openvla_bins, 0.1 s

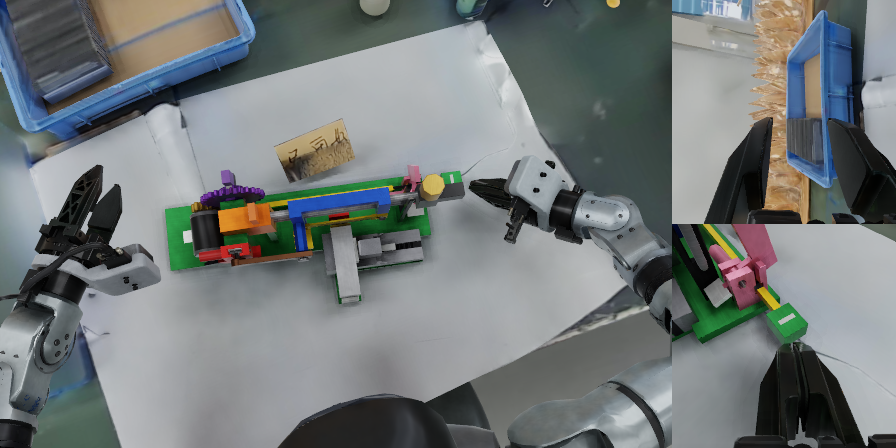R 186 -48 808, -78 -27 56, 44 -88 18, 0. L -245 -41 656, 24 -88 42, 11 45 89, 36. Camera 824, 0 -18 -98

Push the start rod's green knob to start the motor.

128 127 129 128 128 128 0 128 128 128 128 128 128 112
